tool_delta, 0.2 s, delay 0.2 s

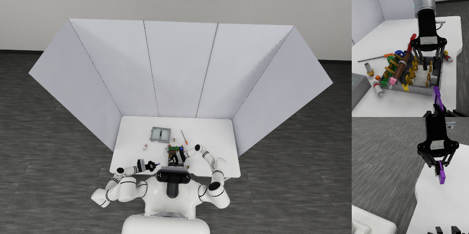R -28 1406 353, -71 69 -14, -31 -13 94, 20. L -151 1390 320, 74 59 32, 30 14 -94, 3. Camera 1504, 1 87 50, 100 -1 0

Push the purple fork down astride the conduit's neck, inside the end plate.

R500500500500500500499 L484509549500501498497
